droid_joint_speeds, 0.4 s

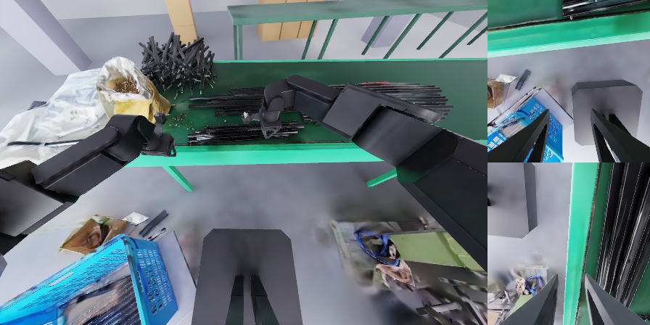R joints -65 15 75 -58 -57 54 80, 617 -67 121, 0 0 -100, 99 11 0, 31. L joints 29 -53 -44 110 55 38 -83, 500 311 134, 18 -1 -98, -6 -100 0, 47. Torso joints 47. Base. Camera 218 26 554, 51 0 -86, 1 -100 0

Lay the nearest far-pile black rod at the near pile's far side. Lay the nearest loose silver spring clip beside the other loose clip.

[0.00, 0.00, 0.00, 0.00, 0.00, 0.00, 0.00, 0.68, 0.00, 0.00, 0.00, 0.00, 0.00, 0.00, 0.00, 0.52, 0.000, 0.048, 0.000, 0.000]
